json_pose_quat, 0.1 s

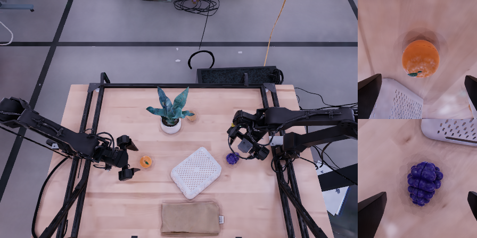R -10 -243 86, -28 29 -92, 67 74 3, 79. L -47 190 79, 10 -52 -85, 98 19 0, 79. Camera -257 4 932, 42 1 -91, 1 -100 -1
{"right": {"position": [-0.010, -0.243, 0.086], "rotation": [0.186, -0.349, -0.914, -0.085], "gripper": 0.079}, "left": {"position": [-0.047, 0.190, 0.079], "rotation": [0.213, 0.613, 0.741, -0.176], "gripper": 0.079}}

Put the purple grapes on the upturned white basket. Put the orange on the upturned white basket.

{"right": {"position": [-0.010, -0.242, 0.075], "rotation": [0.190, -0.367, -0.907, -0.078], "gripper": 0.080}, "left": {"gripper": 0.080}}
